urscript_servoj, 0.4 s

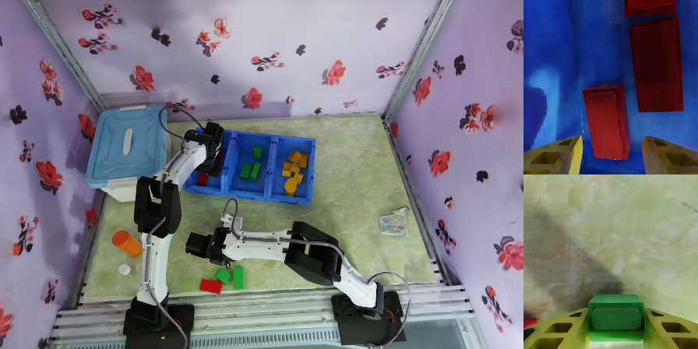R joints 71 128 95 -53 28 78, 214 83 26, 46 -10 -88, -14 -99 4, 31. L joints -19 133 113 -59 -16 -3, 482 188 57, 26 20 -94, -22 -94 -26, 38. Camera -105 -3 953, 53 -2 -85, -6 -100 -2
servoj([1.2443, 2.2324, 1.6584, -0.9278, 0.4948, 1.3640]) # right
rq_move(170) # right
servoj([-0.3266, 2.3154, 1.9768, -1.0376, -0.2743, -0.0478]) # left
rq_move(151) # left

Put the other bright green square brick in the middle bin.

servoj([1.0683, 1.9897, 1.8248, -1.1353, 0.4871, 1.0923]) # right
rq_move(255) # right
servoj([-0.3603, 1.9569, 1.7268, -1.1904, -0.2577, 0.2673]) # left
rq_move(152) # left
